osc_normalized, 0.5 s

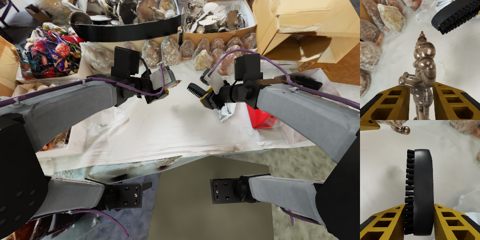R 342 -123 99, 41 53 -74, 79 -61 0, 30. L 379 36 111, 42 -61 -67, -90 -34 -27, 25. Camera 55 -2 568, 38 -3 -93, -4 -100 2

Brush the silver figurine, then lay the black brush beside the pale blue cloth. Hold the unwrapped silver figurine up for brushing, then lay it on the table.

[-0.186, -0.006, -0.114, -0.093, 0.161, -0.468, 0.50, -0.018, -0.014, -0.113, 0.279, -0.169, 0.007, 0.70]
